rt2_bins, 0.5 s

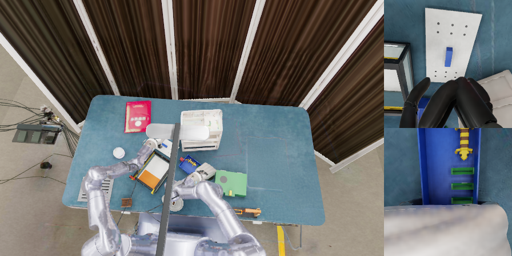R 372 -85 30, 3 21 -98, 81 -57 -9, 84, tips -19 81 133, -31 148 144, -31 74 86, -43 74 67, -58 71 57. L 539 150 72, -11 -32 -94, 92 -38 2, 55, tips 23 89 127, 45 130 145, 34 77 77, 47 83 63, 62 81 51. Camera 10 -39 1320, 45 3 -89, 8 -100 1

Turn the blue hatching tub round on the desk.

0 130 119 127 127 129 176 149 128 128 128 128 128 128 128 128 128 128 128 128 128 128 128 91 140 168 121 122 140 92 128 128 128 128 128 128 128 128 128 128 128 128 128 128 128
